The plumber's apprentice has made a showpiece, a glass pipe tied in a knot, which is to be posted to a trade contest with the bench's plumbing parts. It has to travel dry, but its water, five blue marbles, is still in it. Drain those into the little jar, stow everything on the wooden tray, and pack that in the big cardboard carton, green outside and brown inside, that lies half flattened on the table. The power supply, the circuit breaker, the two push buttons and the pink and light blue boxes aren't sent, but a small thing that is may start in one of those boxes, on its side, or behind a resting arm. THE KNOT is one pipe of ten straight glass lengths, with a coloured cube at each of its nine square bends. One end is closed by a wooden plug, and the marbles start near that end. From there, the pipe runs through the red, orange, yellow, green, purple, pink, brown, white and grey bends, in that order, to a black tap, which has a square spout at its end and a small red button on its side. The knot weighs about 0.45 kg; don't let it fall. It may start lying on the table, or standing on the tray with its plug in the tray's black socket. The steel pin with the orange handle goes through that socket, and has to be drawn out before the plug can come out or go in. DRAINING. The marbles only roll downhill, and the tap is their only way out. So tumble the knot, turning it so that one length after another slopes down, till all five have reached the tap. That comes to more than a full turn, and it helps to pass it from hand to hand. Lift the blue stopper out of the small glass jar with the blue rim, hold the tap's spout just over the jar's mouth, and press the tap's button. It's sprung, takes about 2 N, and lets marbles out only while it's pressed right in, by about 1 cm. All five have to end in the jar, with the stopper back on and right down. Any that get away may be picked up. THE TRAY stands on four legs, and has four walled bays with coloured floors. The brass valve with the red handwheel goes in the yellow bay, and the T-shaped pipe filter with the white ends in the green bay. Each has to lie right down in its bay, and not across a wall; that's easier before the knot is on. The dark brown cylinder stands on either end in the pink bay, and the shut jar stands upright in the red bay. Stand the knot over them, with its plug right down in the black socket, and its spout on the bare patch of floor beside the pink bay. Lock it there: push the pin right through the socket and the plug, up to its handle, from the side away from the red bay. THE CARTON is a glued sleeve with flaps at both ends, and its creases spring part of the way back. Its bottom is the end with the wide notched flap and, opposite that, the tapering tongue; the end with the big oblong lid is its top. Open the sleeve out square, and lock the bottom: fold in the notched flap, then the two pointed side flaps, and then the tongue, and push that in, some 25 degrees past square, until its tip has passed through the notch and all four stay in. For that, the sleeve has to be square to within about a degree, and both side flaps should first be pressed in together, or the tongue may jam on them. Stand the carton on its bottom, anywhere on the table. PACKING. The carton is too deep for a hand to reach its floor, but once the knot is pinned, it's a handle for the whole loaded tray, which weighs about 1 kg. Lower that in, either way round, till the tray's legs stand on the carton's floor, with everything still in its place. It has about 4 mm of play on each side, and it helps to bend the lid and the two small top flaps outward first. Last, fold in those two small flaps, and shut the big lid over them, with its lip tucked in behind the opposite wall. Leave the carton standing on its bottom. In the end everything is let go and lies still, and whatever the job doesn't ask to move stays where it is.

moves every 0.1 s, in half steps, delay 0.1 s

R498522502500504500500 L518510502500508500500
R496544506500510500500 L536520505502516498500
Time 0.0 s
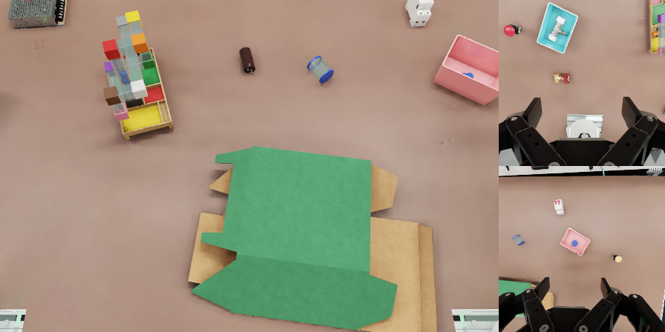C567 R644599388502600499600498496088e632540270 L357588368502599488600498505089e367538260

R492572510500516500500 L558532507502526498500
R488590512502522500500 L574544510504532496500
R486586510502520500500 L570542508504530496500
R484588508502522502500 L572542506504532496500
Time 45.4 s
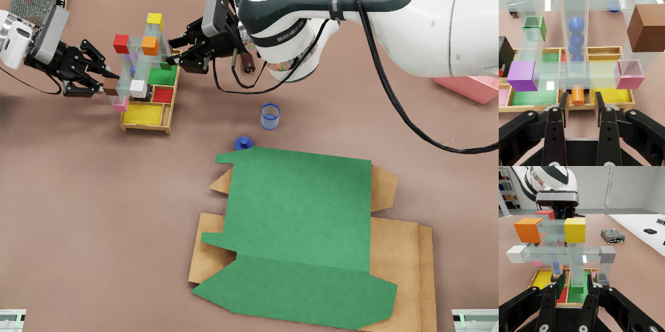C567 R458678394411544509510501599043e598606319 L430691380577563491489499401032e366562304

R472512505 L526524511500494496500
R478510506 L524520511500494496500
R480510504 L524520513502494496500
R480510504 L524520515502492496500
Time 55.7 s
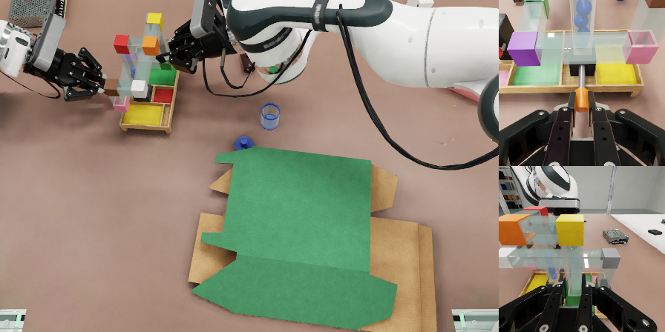C567 R453680395410544507508501600024e592611317 L426697382579561493491500400016e364566307

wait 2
R500496500
R500492500
R500486500
R500480500
R500476500
R500470500
R500466500
R500462500
R502462500
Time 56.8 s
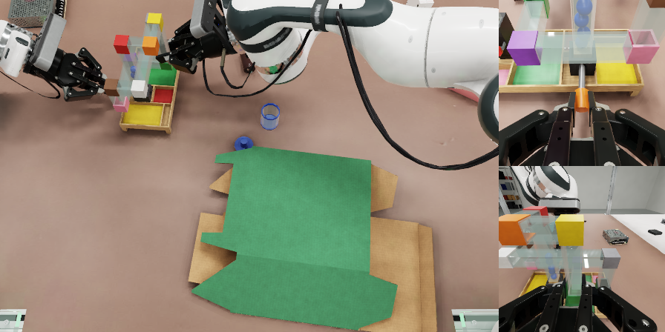C567 R453680395410544507508501600024e592611317 L425697382578562493492500400016e364566307

R502462500
R502462500
R502462500
R502462500
R500462500
R500462500
R498468500
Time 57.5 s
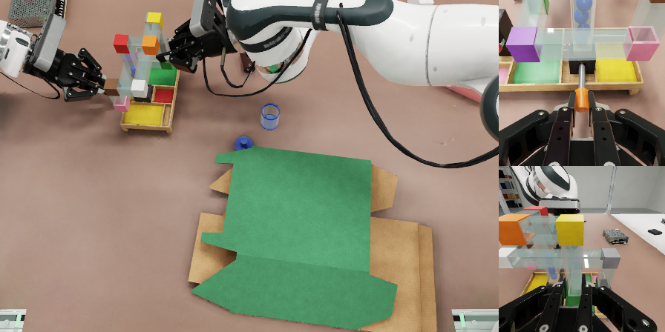C567 R453678395411545507508500600024e592609317 L425697381578562493492500400016e364566307

R500478500
R502492500
hold
R500506502
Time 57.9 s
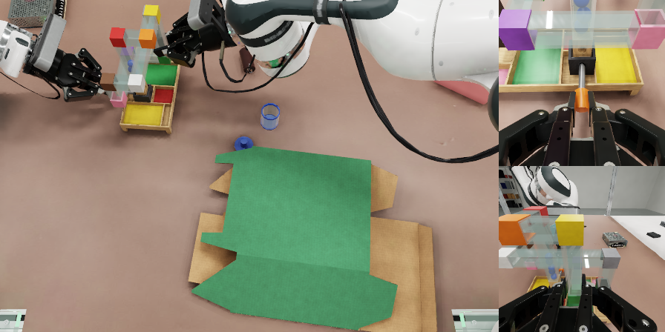C567 R454674395411545507508500600024e593607317 L425697381578562493492500400016e364566307

R498504502
R496502502
R496502502
R496502502
R496502502
R496500502
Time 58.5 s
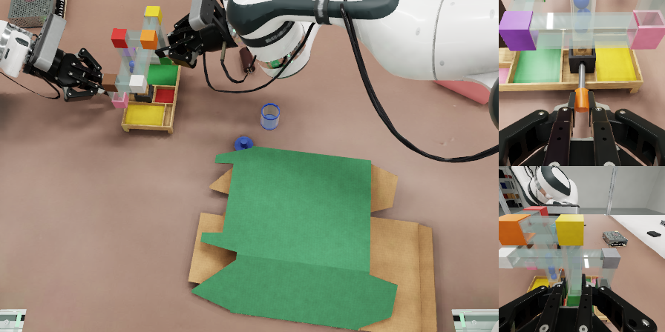C567 R454675395411545507508500600024e593607317 L425697381578562493492500400016e364566307

R496500502
R496498502
R496496502
R496496502
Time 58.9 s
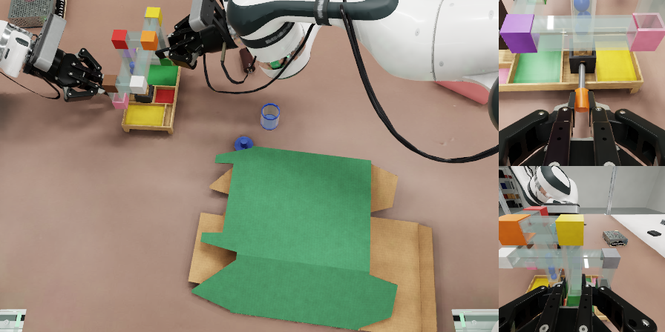C567 R454675395411545507508501600024e593607317 L425697381578562493492500400016e364566307

R496496502
R498496502
hold
hold
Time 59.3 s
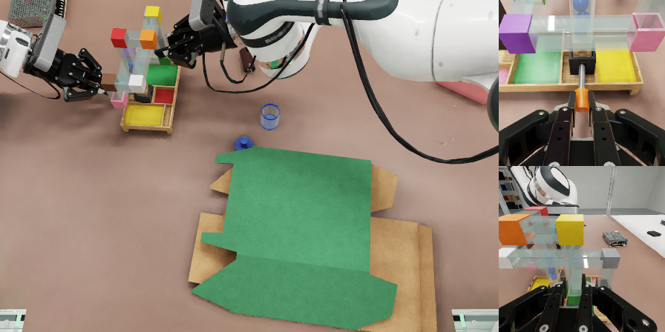C567 R453675395411544507509501600024e593608317 L425697381578562493492500400016e364566307

hold
hold
hold
hold
L502500500
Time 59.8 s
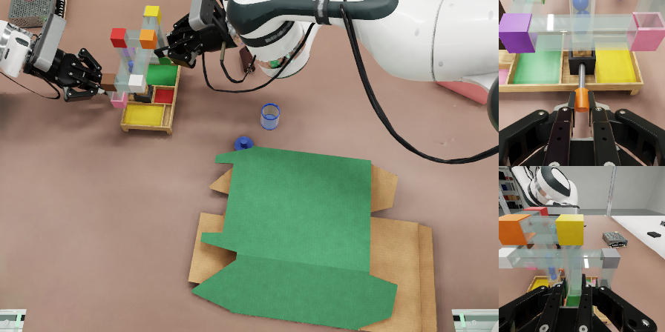C567 R453675395410544507508501600024e593608317 L425697381578562493492500400016e364566307

L504500500
L506500498
R500498500 L506500498
R500494500 L504500500
R500490500
R500484500
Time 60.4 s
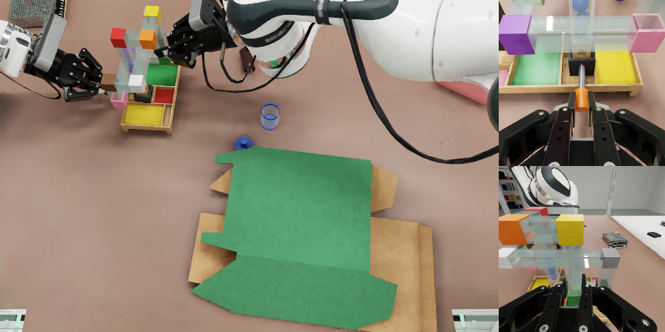C567 R453675395410544507508500600024e593608317 L426697381578562493491500400016e364566307

R500482500
R500480500
R502484498
R502484498
